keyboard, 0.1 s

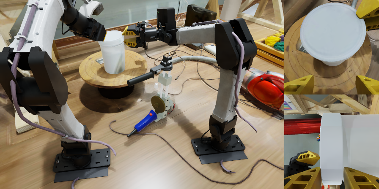R -70 312 711, -100 10 0, 10 99 -2, 24. L -172 274 635, 34 71 61, 88 -1 -47, 46. Camera 615, 0 67 74, 100 0 0

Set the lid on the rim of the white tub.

R> d1 f2 s1 x5
